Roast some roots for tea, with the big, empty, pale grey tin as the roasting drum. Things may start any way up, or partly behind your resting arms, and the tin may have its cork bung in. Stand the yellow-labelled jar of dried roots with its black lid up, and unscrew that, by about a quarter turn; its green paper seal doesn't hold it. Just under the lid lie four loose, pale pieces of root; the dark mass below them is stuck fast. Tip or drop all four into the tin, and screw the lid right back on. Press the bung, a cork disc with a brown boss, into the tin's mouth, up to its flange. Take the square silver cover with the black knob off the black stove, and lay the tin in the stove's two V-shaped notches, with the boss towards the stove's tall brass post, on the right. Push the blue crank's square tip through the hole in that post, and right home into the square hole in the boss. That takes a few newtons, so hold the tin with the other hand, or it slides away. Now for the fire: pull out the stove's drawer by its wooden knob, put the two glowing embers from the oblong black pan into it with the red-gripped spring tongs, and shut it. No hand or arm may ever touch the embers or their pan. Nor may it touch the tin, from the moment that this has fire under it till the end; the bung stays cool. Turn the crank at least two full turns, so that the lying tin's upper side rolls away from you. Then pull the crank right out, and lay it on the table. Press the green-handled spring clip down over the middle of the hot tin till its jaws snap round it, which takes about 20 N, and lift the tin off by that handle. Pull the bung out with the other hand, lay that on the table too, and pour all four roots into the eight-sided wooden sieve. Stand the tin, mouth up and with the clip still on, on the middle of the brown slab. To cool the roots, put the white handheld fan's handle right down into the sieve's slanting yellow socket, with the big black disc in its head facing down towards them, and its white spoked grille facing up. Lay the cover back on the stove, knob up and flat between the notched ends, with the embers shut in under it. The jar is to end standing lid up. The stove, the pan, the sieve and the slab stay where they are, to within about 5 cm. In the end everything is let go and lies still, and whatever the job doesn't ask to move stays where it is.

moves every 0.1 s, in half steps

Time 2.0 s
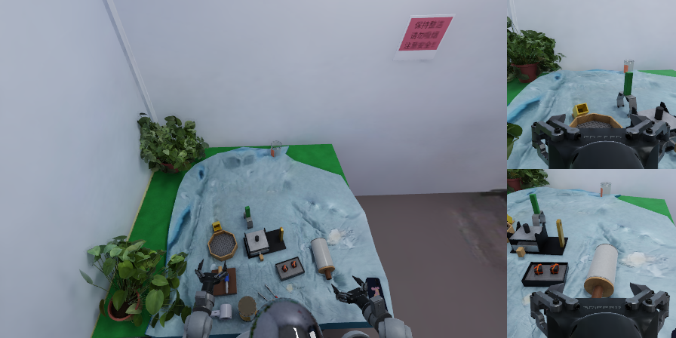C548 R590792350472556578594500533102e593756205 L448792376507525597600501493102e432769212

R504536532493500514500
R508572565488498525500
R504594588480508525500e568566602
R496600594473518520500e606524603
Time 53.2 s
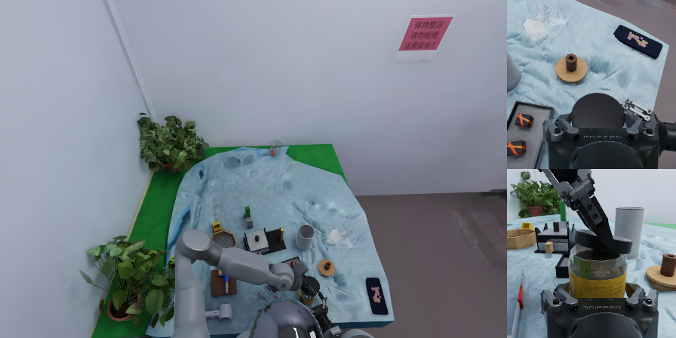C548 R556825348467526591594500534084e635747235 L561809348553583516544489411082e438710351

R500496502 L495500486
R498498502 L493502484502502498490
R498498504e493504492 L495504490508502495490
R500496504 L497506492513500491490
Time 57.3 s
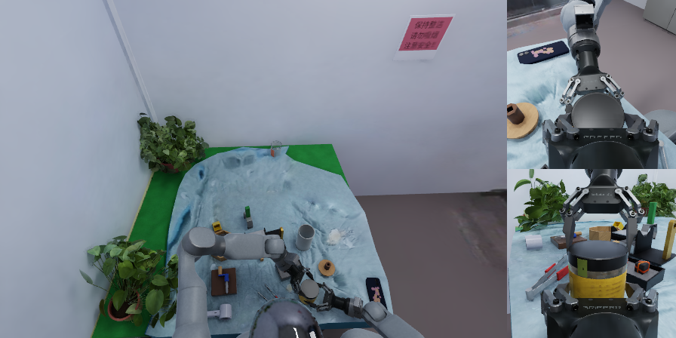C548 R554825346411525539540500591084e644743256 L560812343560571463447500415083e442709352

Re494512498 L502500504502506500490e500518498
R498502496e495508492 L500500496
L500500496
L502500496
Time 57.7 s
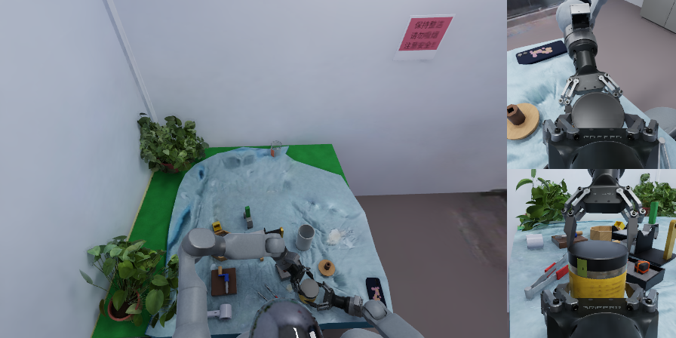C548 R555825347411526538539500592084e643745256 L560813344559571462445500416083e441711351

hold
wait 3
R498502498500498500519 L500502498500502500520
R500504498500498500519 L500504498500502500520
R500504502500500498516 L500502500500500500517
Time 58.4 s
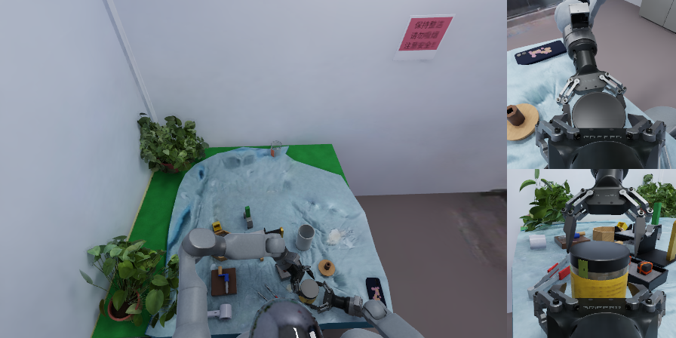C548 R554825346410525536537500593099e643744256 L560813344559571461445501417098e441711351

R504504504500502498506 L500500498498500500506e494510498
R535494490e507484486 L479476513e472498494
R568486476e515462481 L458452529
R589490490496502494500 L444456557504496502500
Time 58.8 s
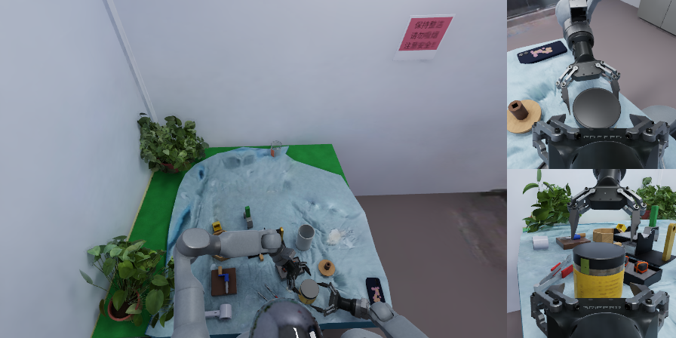C548 R560822343410524536537500593102e644741254 L556809346558571461444500417101e437710351

R590492506495498490500 L444470563504498504500
R580496533495496486491 L439488572502500506494e470498492
R569504550493494484491e501506516 L435498584504498506494e474508492
R566500562495494482483e495520516 L438498586504494504489
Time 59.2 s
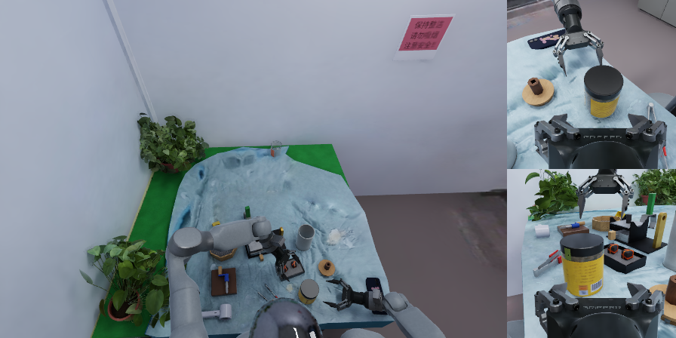C548 R574822346411534530532502595095e647736258 L543806360555574462444499417097e431708349

R570494569499498484487 L437498582504496506492
R568494568499498484482 L441498578506498506484
R568498566497496482488 L447500573506496506487
R560494570497494482482 L443500573504496506483e494510498
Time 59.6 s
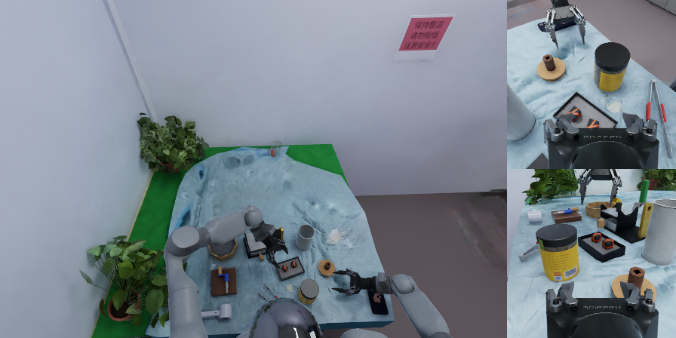C548 R588821359415547523527501596072e647740266 L530806376552578465445499417078e430707349

R551492577497496482487 L439498576504498506489e496514498
R527490586499494484486 L441498578504496504486
R508488591499492484492 L441498576506496506490
R500490562501496490500 L443500571506496506483
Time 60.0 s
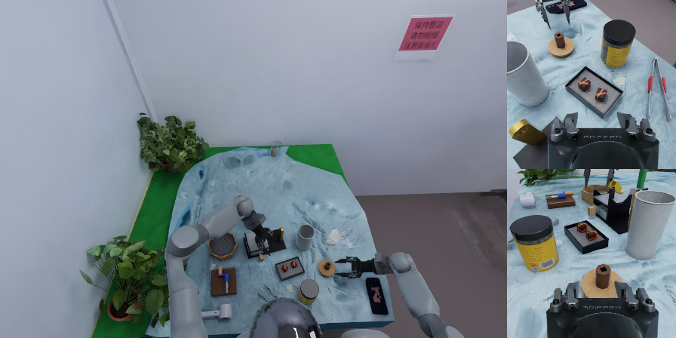C548 R593820373419557517520500598056e644745277 L518806390549581468446499416062e431709349

R500492528 L448500565504496506487
R504504504 L431504576506496506489
R504504504e508482506 L418510585507494508495
R504502504e510480507 L411518581507492508500
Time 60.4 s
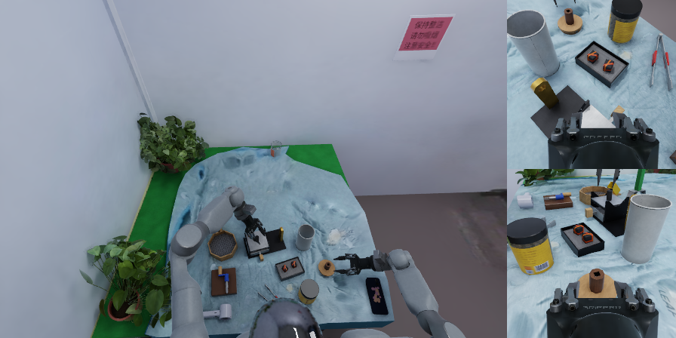C548 R592819374420557517520500598056e644745279 L503807405545585472448500415050e434710350

R508502503 L417520569505494508500
R506502504 L452514537502496506500
R504502506 L485504515
R504500506
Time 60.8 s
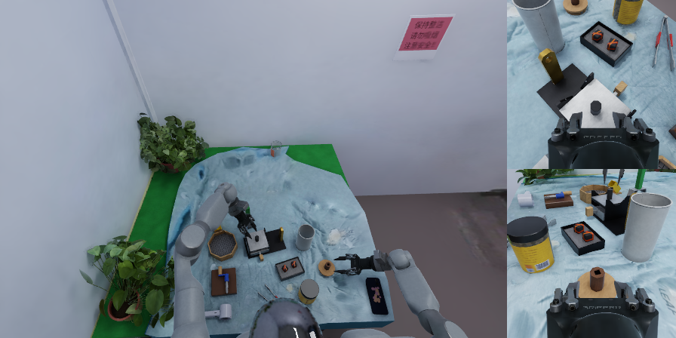C548 R593819374420557517520500598056e645743279 L495809412543587475450500414050e437713350

R504500506
R504500504
R502500504
R504502504
R504502504
R504502504
R504502504
R504502504
R502502504
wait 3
R486512505 L506510498
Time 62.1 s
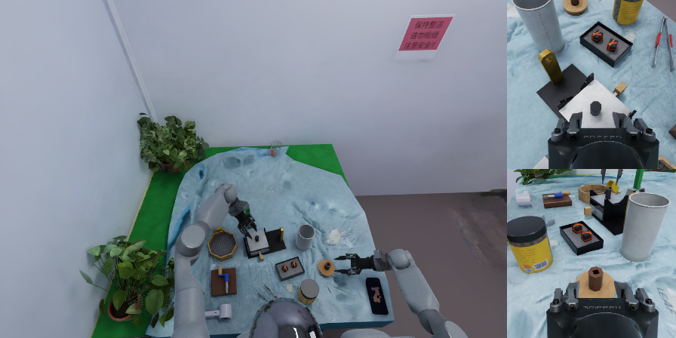C548 R593820375420558518521499598056e644744280 L495809411543587475450500414050e437713350

R470524506 L510520497
R458528505 L512528493
R457526507 L508530493
R470516506 L508528493
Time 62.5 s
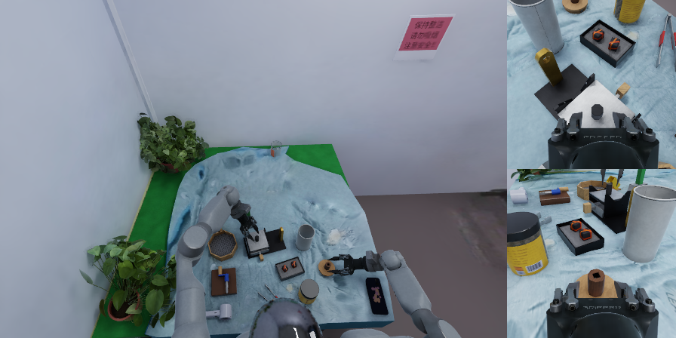C548 R586825376420558518521499598056e642748281 L498814410543587475449500414050e438715350

R482508503 L510526493
R494502504500500502460 L508520495
R496500502500500502460 L506516496
R500500500500500500460e508486504 L500510500502498500460
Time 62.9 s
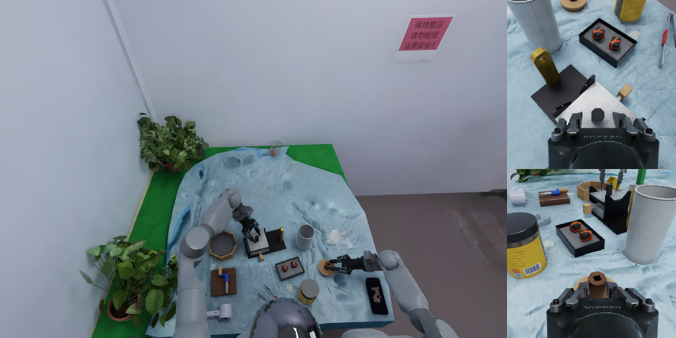C548 R584826377420557518521500598028e641749282 L500817409543587475449500414044e439717350

R500500500500500500474e508484504 L498506500502498500460
R502500498500500498474 L494502500500500500462
R500500498500500500474 L494500504500500500481
R500470500 L496500504500500500481
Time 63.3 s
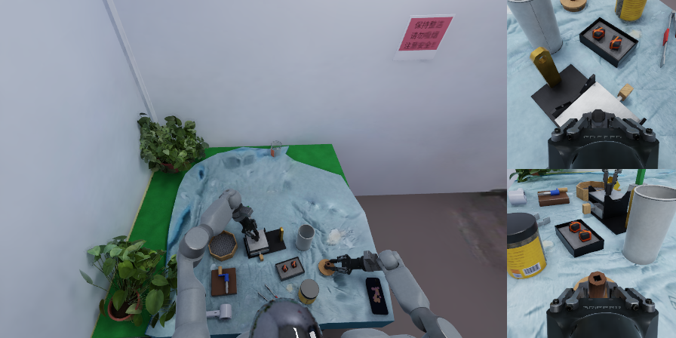C548 R584826377420557518522500598028e642747282 L500818409543587475449501414020e439717350

R498442500 L496502500500500500481
R491416517502506498490 L496472500
R484410529500512498490 L496442500
R472396538500518500490 L493430480500502502490
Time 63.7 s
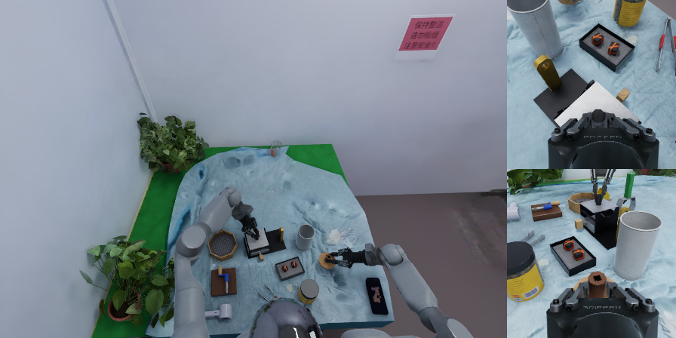C548 R582809382422558523529501596028e647739280 L499811408543587475449500414020e435712350

R469388546500522500490 L491438451498504502490
R461384548502522498490 L494464405498510500490
R457386553504524498490 L496482377498514500490e416444467
R442402566506528500490e494518506 L495504359498516500490e420460463
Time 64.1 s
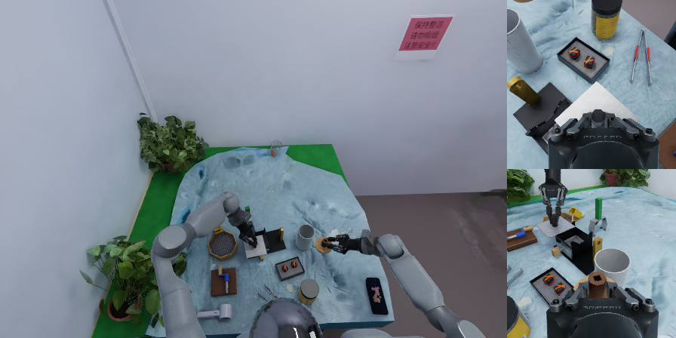C548 R577790392428559536545501589028e650731278 L497804394541587473446499416020e421702346

R431420578506530502490e479552523 L495518359498514500490
R419446579504528504490 L487528361498512500490
R421462583502526502490 L485532365500510500490
R440502556502516502490 L482534367500510498490e433518454
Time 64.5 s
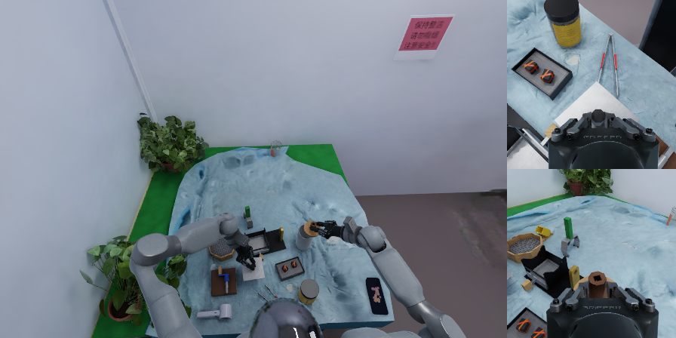C548 R563780410439558554566500575028e643745286 L494811364538587470439500421020e406700336

R462534530502506502490e483522523 L482536367498510498490e437528452
R489534511e501492508 L484536369498508498490
R498510502 L484536371498508498490
R502494502 L482536377498506498490
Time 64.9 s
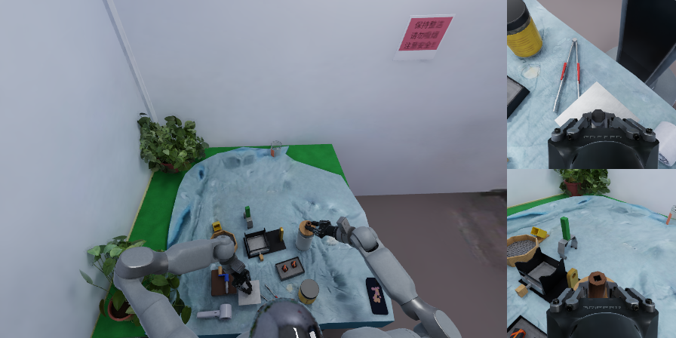C548 R560785413439558555567500574028e642746289 L489819340537587468434500425020e395704328

L483534385498506500490e459528455
Re514474503 L491544423e478536475
Re516468503 L501554460
L499548490
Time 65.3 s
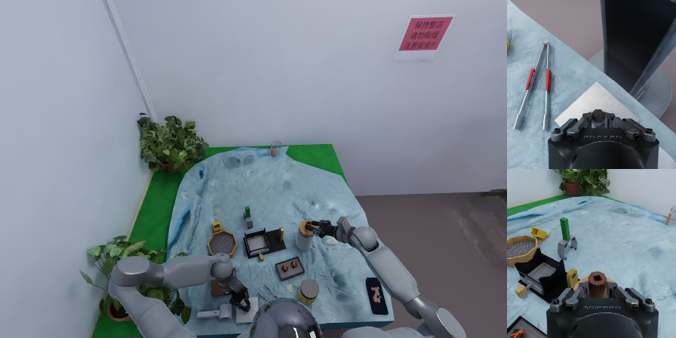C548 R560784413439558555567500574028e643743290 L488828326537587466433500426020e392710324

L498536498
L500522504
Re510480503 L498514502
Re510480503 L500506502
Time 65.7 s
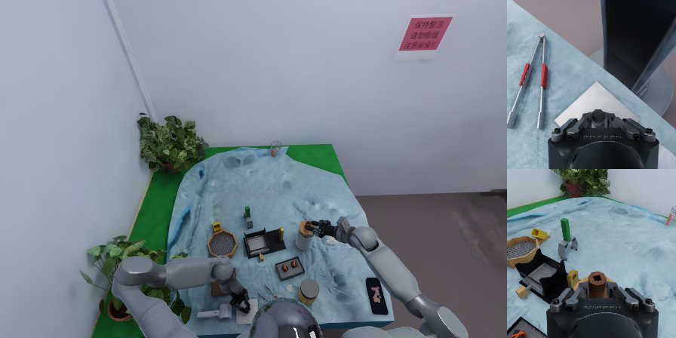C548 R559784413439557555567500574028e644741290 L487832326537587466433500426020e393712325

hold
hold
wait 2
R500510500 L500500502502500498529
R500520502 L500500502500500498529
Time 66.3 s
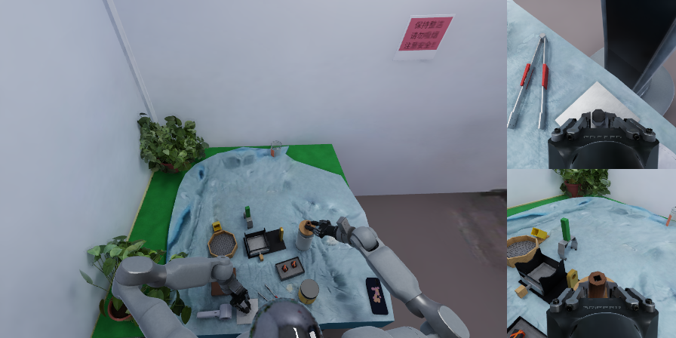C548 R559785413439557555567499574028e644740290 L488833326537587467432501426031e393712325

R500530500 L498500500500500500525
R500532498 L496500500500500502509
R500528498e502494500 L492486505
R502524500e504490502 L487476509
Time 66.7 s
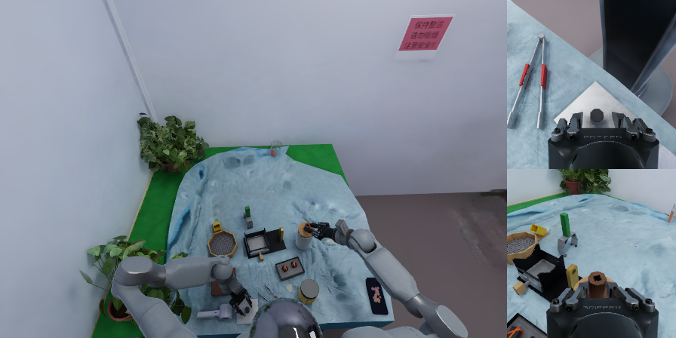C548 R559790413439557555567500574028e644740291 L487831326536587466432500426048e392711324

R504518500 L489472513
R504512500 L494482508
R504514498 L496484508
R504518498 L494484506
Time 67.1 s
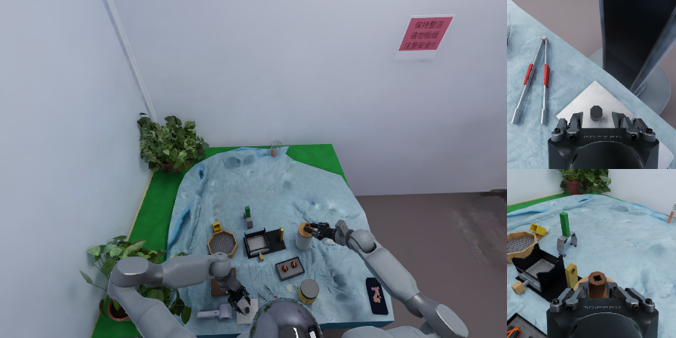C548 R559790413439556555567499574028e644740291 L485828328536587466432500426048e391709323

R502520498 L495484510
R502522496 L496486508
R502522496e504490502 L494486508
R502520496e506488502 L494486506
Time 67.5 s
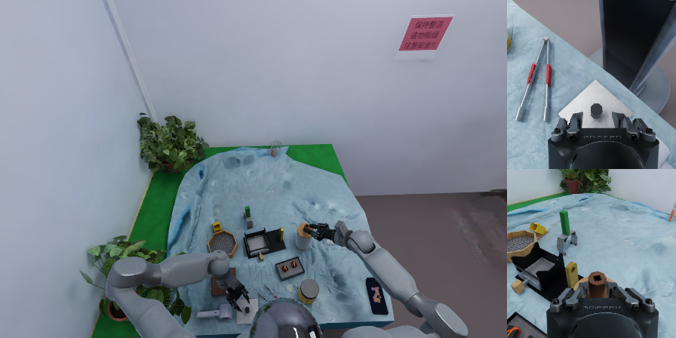C548 R559792413439557555567500574028e644739291 L484826329536587466432500426048e390708322

R506516498 L496486506
R504512498 L498490504
R504512498 L498494504
R504512496
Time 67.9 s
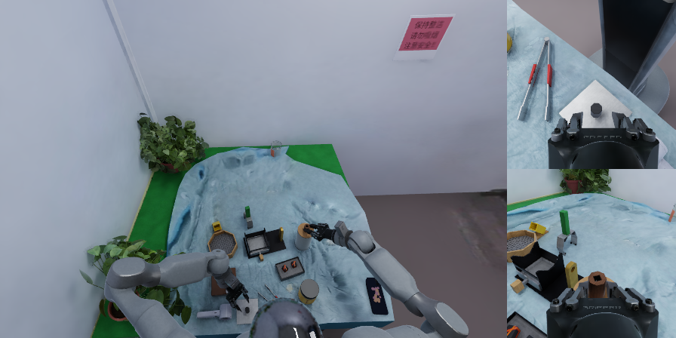C548 R559792413439556555567500574028e644739292 L484824329536587466432500426048e390707322

R506512496
R504512496
R504512498
R504512498
R506512496
R506512496
R504512498
R504512498
R506512496
R506512496
R504512498
R504512498
R506512496
R506512496
R504512498
R504512498
R506512496
R506512496
R504512498
R504512498
R506512496
R506512496
R508522495 L480496525512516505500
R510534493 L461490552523532510500
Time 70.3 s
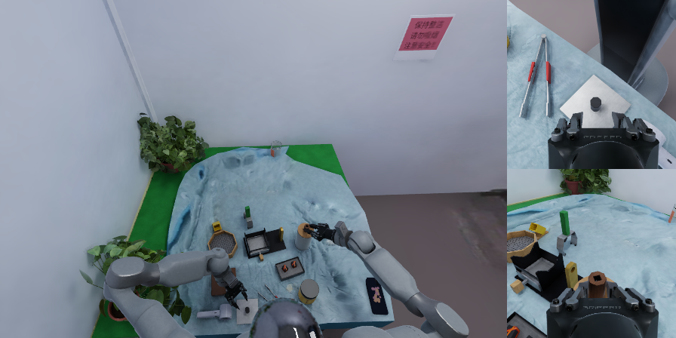C548 R559792413438556556567499575028e644739291 L481823333532589469427503432048e390705322

R511534491 L449484573531544514500
R511532491 L439484578533550516500
R506516496 L437486584535552518500
R500500500 L434490586537552520500e502484500
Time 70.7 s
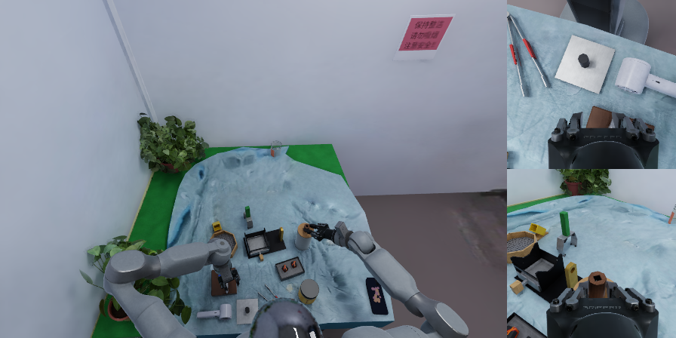C548 R559792414438556556567499574028e644739291 L467820350511598485406505465048e392699324

R502500500496502498529 L441492578533550518496e498494496
R502502498498502500529 L449494571529548516500
R502504498500500500524 L472498538515526509500
R500504498500500500508 L494500506
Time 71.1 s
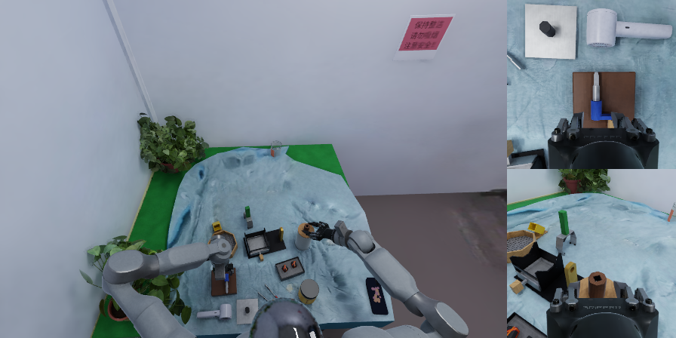C548 R559792414439557556567500574055e645738291 L459819362500600500400500491045e391697323

R519486481 L500502498
R540468462e530444464
R547482459506506504500e533438446
R539510458513510509500
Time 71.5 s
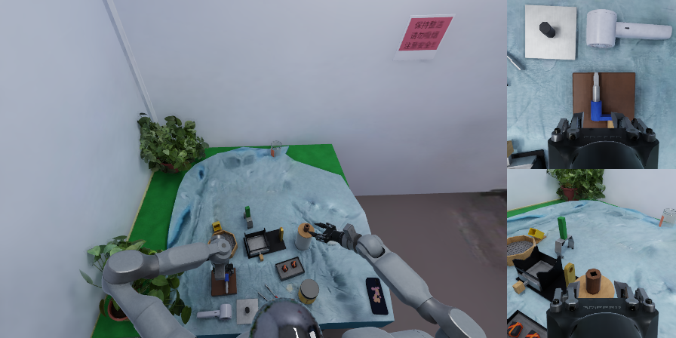C548 R565787410439553559569499572055e649730285 L459819362500600500400500491045e391697323

R520536461509510511518
R512536475507510508518
R503538484507510508527
R501546484507510508518
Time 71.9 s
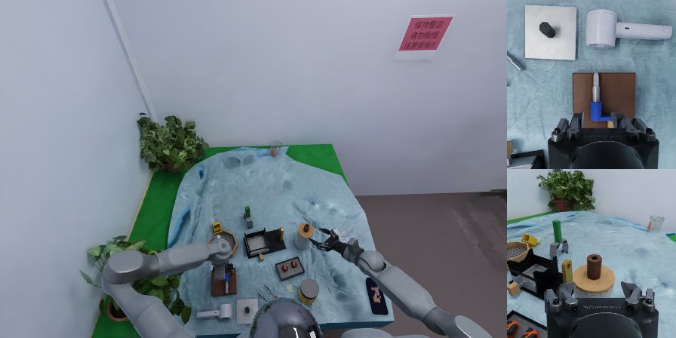C548 R568793405441542569575498566081e650728279 L459819362500600500400500491045e391697323

R497552488509510511523
R497560490509512511515
R495576492511518513511
R491586491515520517500
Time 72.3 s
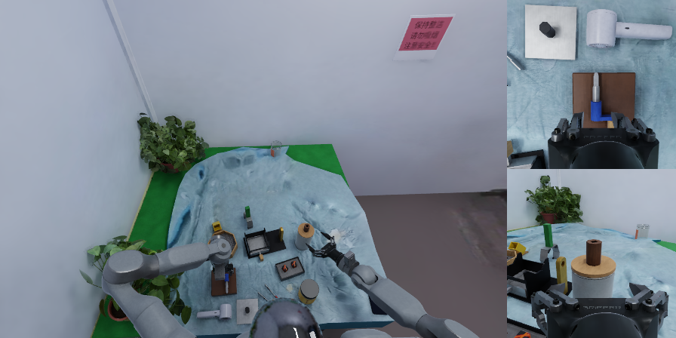C548 R567803405446528579582498557101e648736277 L459819362500600500400500491045e391697323

R491564489507512510500
R501534492e489526489
R504502502e497508492
R502504500
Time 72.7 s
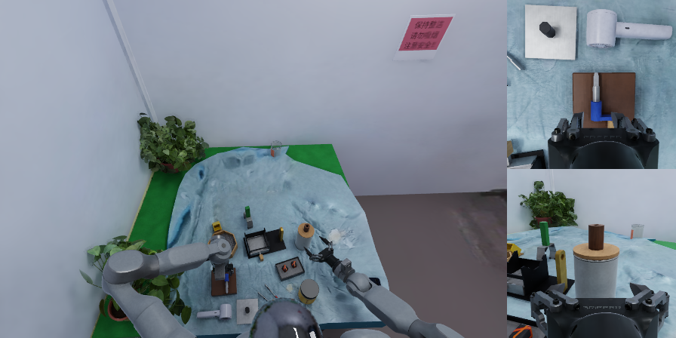C548 R566808404448525582584500554102e645743276 L459819362500600500400500491045e391697323

R500504498
R502504498
R502506498
R500504498
R500504498
R500504498
R500504498
R502504498
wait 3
R491508515 L500512500
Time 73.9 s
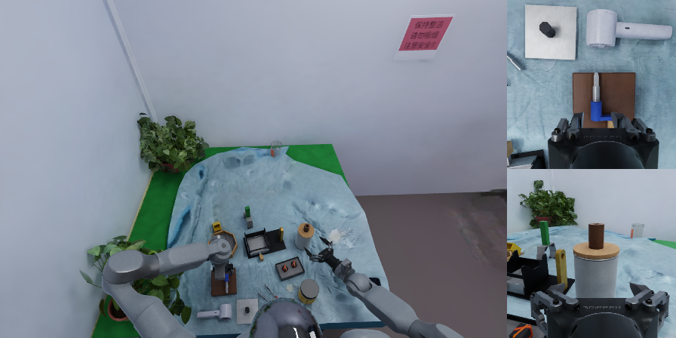C548 R566809404448526581584500554102e645744276 L459819362500600500400500491045e391697323

R480512531 L500524500
R476510539500500502500 L498532498
R476510539 L498530498
R478512539 L498528500
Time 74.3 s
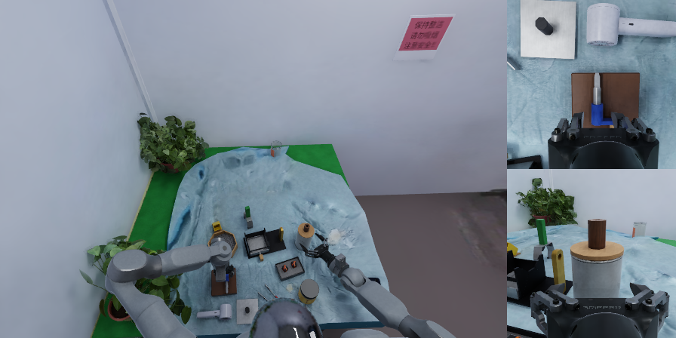C548 R562812411448526581584500554102e641750280 L459825362500600500400501491045e393700325

R476510537 L498528500
R484508527 L498522500
R491504515 L498516500
R497504508498500498460 L498508500502500500460
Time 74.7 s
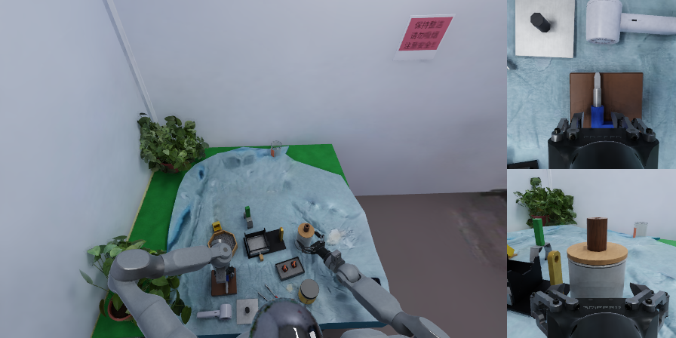C548 R559813415448526581584500554097e638754283 L459829362500600500400500491039e394702326

R496502504498498500460 L498504500500500500460
R496498502500498500460 L500502496500500500467
R500500502502500500460 L498502498500500500482
R500498502502500500460 L498502498500500500482
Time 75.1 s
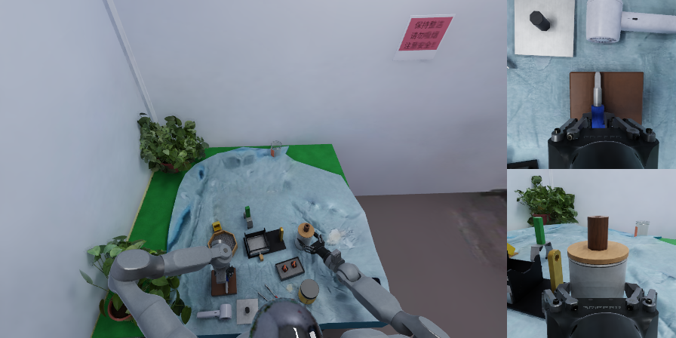C548 R559813415447526581584500555082e638754283 L459829362500600501400500490020e393701326

R498498502500500500460 L498502498500500500482
R498470500498502502490 L504472496500504500490
R496442500 L510444497500508500490
R484430499489510511490e509488485 L546460499502530500490
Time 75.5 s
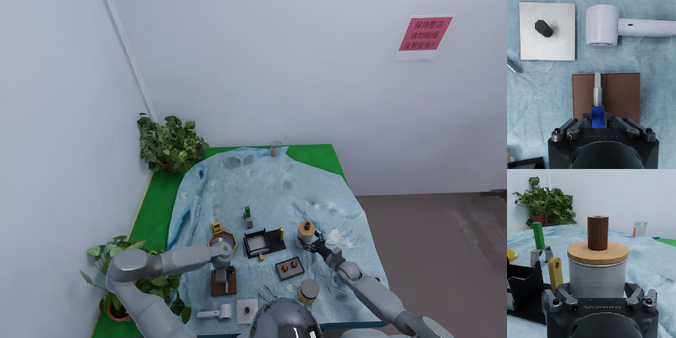C548 R559808415449528581585504552082e639752282 L461823362500600501400500496020e394700326

R472440498477518521490e501502486 L574494497502548500490e536514536
R451442487468522530490 L601512486500562500490e557524554
R443444482462526536490 L607514487500570500490
R433448476462526538490 L613508489500572500490
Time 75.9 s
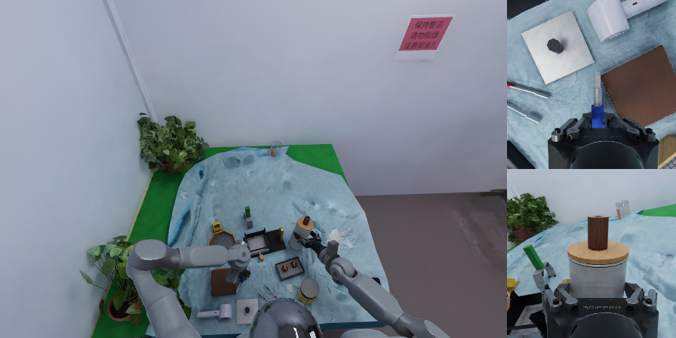C548 R552799413458541581589534529082e637755281 L482825360500600501409500542020e406702337

R432452474460528538490 L607508491498570502490
R427458479460528538490 L572530495498548500490
R423454489461528540490e418584527 L538552500500524500490e560508530
R420460503461530540490e395592543 L508550499498508502490e547492523
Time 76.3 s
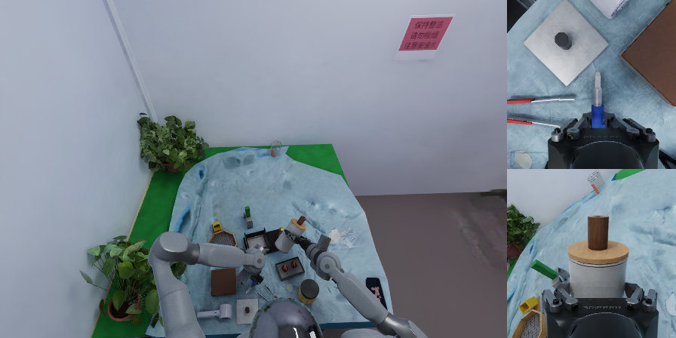C548 R539794409463556574579561493082e625768285 L495832358501600500426501567020e420704345

R415464513461532540490 L500532504
R409478518461534540490 L493518510
R407492518459534540490 L498512500e523480510
R403512516456534537490 L500506500e529466510
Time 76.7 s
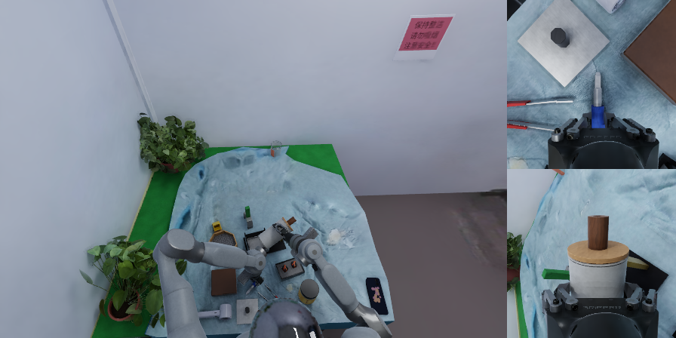C548 R521793410464568564553571454082e600781298 L495836358500600500426500567020e425702347

R403520518456534535490 L498500504
R405528516458532533490 L496500502
R411532516458530531490e418492557
R441546512471520520490e470488538 Le522474505
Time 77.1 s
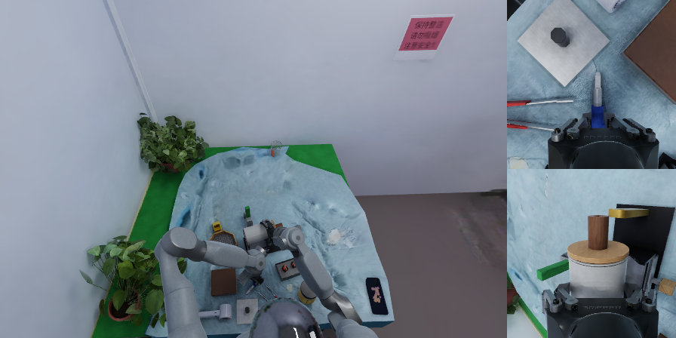C548 R503800413460577550524562425082e581783308 L495836358501600500426501567020e427700348

R475558510488510507490 Le526470506
R494542502494504502490 L496500504
R496516496e506498502
R496496500e508496506
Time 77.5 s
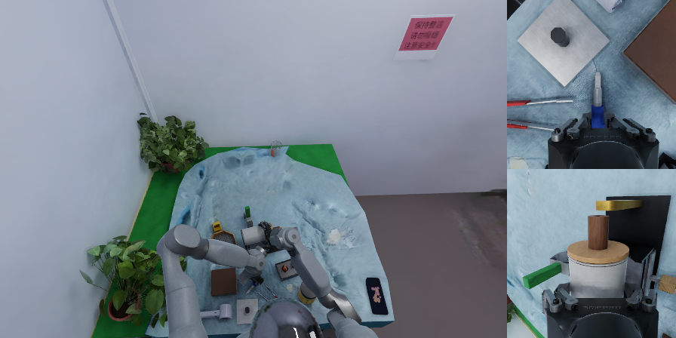C548 R501807413460578548520558421082e580783309 L495836359501600500426500567020e430697348

R500496504
R498494504
R498496502
R498496502
R498496502
R498496502
R498496502
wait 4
R498508500 L500500500502500500525
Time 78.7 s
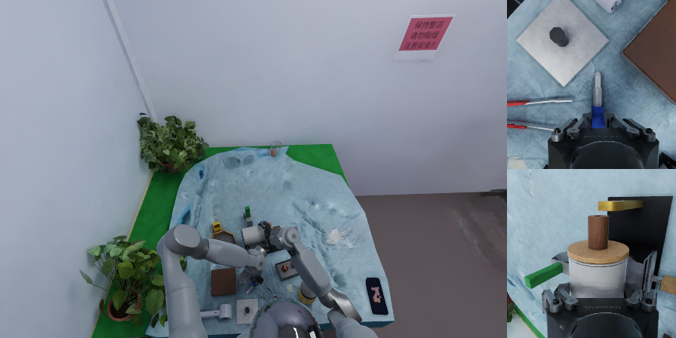C548 R501806414460578548520559422082e581782309 L495836359500600500426500567021e430696348

R498516500 L500500500500500500525
R498524496500500498490e530490508 L502500496500500500521
R496528494e537486512 L506498496500500498507e512486503
R504524500 L506466496e506460496
